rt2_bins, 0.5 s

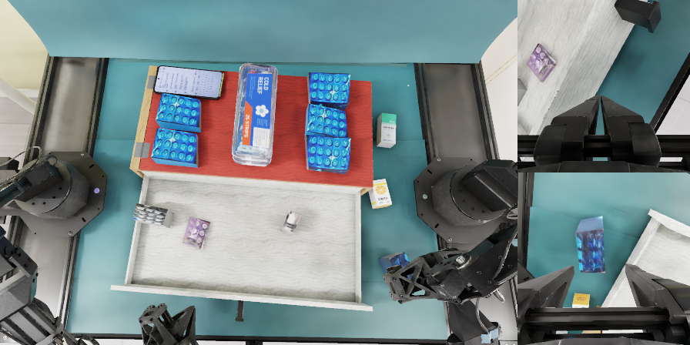R -171 -299 117, -2 1 -100, -31 95 2, 58. L -255 143 48, 60 -34 -73, -78 -45 -43, 0. Camera -163 5 806, 28 0 -96, 2 -100 1

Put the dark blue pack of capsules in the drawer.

0 124 119 128 127 126 133 22 128 128 128 128 128 128 255
